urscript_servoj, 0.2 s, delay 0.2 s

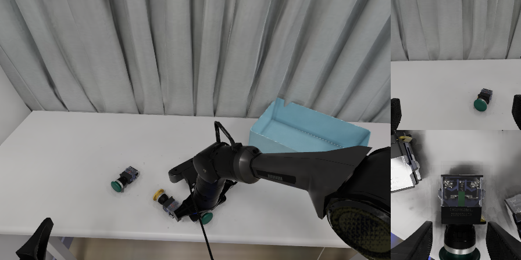R joints 41 120 -76 0 45 5, 308 -33 28, 9 6 -99, 57 -82 0, 48. L joints -4 -1 2 6 13 -8, 183 283 198, 99 -4 -13, -4 -100 1, 101. Camera 10 -5 567, 75 -1 -66, 0 -100 2
servoj([0.7156, 2.0907, -1.3254, 0.0034, 0.7934, 0.0841]) # right
rq_move(133) # right
servoj([-0.0656, -0.0132, 0.0298, 0.1012, 0.2271, -0.1472]) # left
rq_move(0) # left

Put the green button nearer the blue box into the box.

servoj([0.7165, 2.1037, -1.3111, 0.0013, 0.7668, 0.0907]) # right
rq_move(134) # right
